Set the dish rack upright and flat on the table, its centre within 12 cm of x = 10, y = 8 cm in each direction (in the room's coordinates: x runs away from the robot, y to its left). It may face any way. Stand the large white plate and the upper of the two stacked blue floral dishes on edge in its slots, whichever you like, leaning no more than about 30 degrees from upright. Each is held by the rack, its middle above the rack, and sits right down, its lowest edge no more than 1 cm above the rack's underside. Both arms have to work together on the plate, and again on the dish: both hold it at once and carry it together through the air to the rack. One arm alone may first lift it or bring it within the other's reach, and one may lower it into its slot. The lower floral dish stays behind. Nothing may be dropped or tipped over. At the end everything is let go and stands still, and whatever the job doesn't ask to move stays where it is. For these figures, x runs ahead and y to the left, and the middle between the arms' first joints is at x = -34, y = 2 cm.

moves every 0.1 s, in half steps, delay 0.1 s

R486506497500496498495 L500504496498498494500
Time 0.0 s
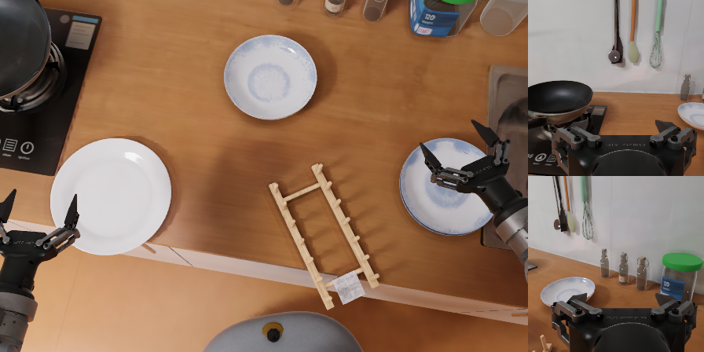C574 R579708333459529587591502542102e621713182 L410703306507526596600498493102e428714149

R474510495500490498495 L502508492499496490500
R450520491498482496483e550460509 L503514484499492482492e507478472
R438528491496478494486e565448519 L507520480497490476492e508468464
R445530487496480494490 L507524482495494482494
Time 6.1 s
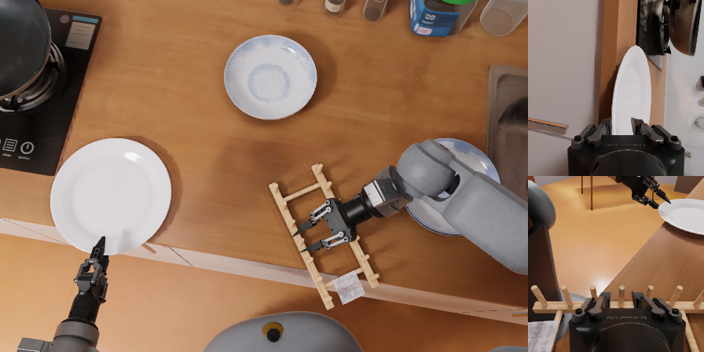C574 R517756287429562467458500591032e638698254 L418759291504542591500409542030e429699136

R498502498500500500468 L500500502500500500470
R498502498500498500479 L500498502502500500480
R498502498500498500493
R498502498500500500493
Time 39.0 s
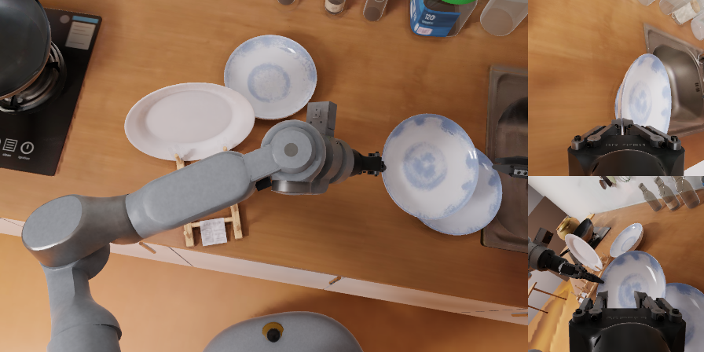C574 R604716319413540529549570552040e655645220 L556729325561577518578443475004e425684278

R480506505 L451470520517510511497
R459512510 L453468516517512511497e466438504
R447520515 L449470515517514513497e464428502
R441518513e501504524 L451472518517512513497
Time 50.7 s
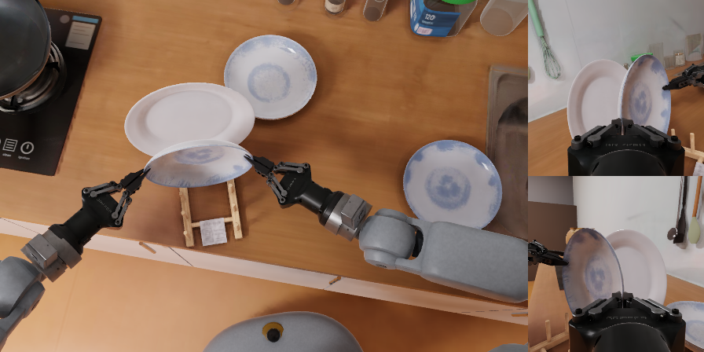C574 R491729325418512555556499583003e637695258 L449722319564521574572517433004e374655193

R498524496 L500524498
R498522498 L500520500
R498522496 L500522498
R498516496 L500516498
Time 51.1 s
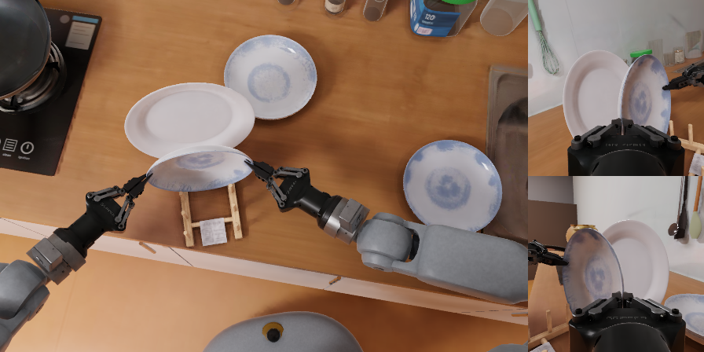C574 R491733325418512555556499583003e636697258 L449726319564521574572517433004e373655196

R498514496e497514490 L500514498
R498514498e497514490 L500514498
R500514498 L500514500
R500510498 L500510500
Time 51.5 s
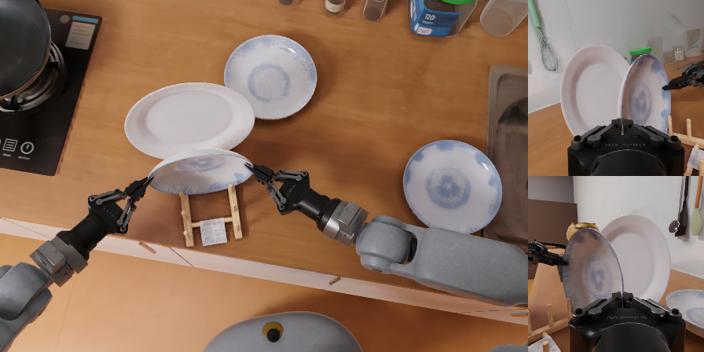C574 R491735325417512555555499583003e636699257 L449729318564521574572517433004e373656197

R498508498 L500508500
R498506500 L500506500
hold
hold
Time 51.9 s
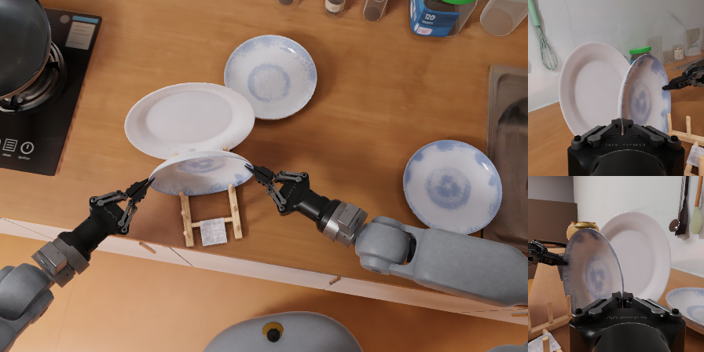C574 R491736324417512555555499583003e636699257 L449730318564521574572517433004e373656198

hold
R500500500500502500538 L500500502500500500537
R500500500500500500538 L500500502500500500537
R502502502498502500530 L496502502500498500530
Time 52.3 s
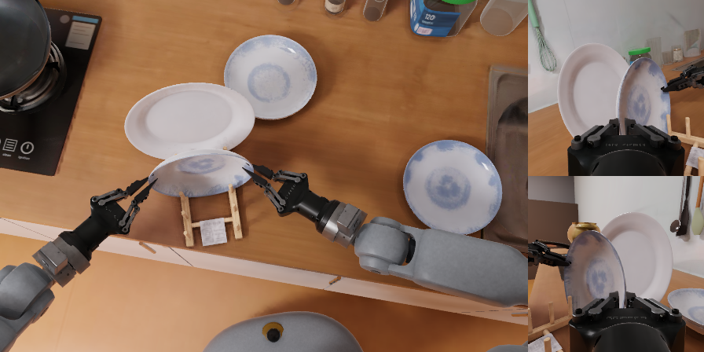C574 R490736323417511554554499584033e635700257 L451729318565520573571517432034e373656199

R508506508498504498511 L492504502500498500511
R508504508 L492506502
R508506508 L490508501
R510506509 L488510501
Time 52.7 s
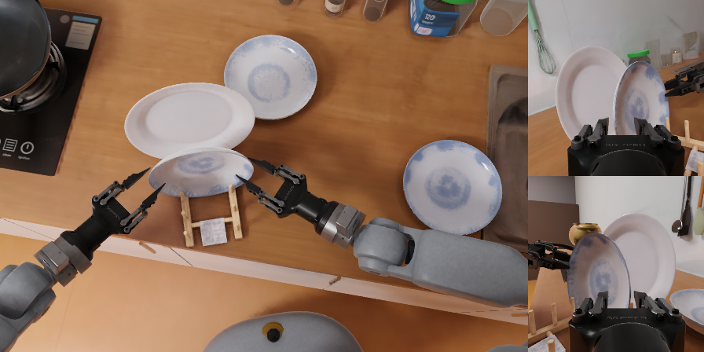C574 R490735323417512554555499584039e636700257 L451729318565520573571517432040e373656198

R509506511 L488508501
R518506505 L482506495
R524504499 L477504487
R545502486 L461498472
R555500479 L454492464
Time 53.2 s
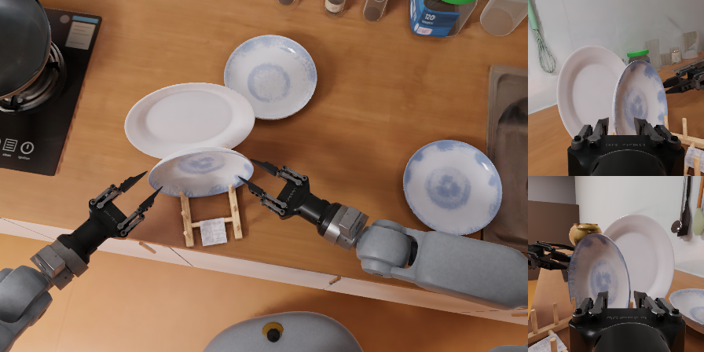C574 R494734320417511554555499584039e638697254 L448728313566520573571517431040e374655193

R543504486 L463496478
R535498490 L471490484
R535494490 L473486481
R537496490 L467490480
